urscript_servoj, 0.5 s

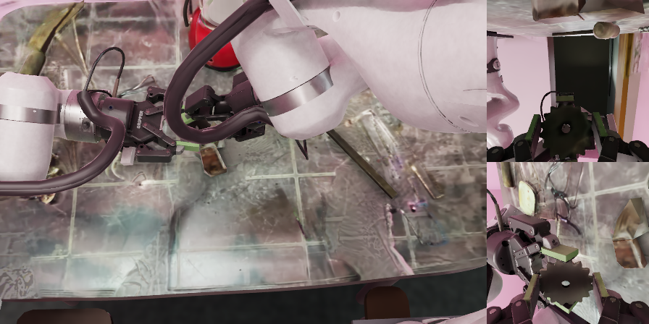R joints 21 4 15 -143 91 150 -37, 393 34 144, 8 70 -71, -9 -71 -70, 66. L joints -119 -55 117 -141 -55 135 -27, 395 36 137, -11 -99 -9, 99 -11 0, 65. Camera -7 -4 854, 42 -5 -90, -4 -100 4
servoj([0.3703, 0.0648, 0.2586, -2.4979, 1.5872, 2.6143, -0.6461]) # right
rq_move(69) # right
servoj([-2.0801, -0.9625, 2.0344, -2.4572, -0.9611, 2.3624, -0.4725]) # left
rq_move(71) # left

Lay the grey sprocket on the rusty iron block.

servoj([0.3702, 0.0648, 0.2573, -2.4979, 1.5817, 2.6102, -0.6419]) # right
rq_move(182) # right
servoj([-2.0791, -0.9625, 2.0342, -2.4583, -0.9607, 2.3621, -0.4725]) # left
rq_move(15) # left
